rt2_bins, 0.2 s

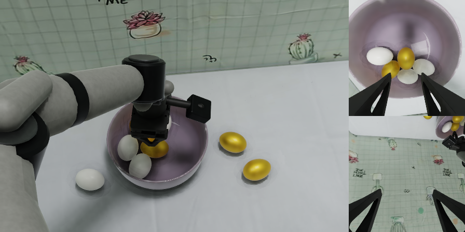R 279 -248 400, 80 3 -60, -1 100 3, 89. L 465 38 98, -1 1 -100, -96 27 1, 52. Camera 23 81 848, 53 -10 -84, -19 -98 0

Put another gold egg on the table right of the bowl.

0 128 128 128 128 128 128 3 128 127 111 128 128 129 109
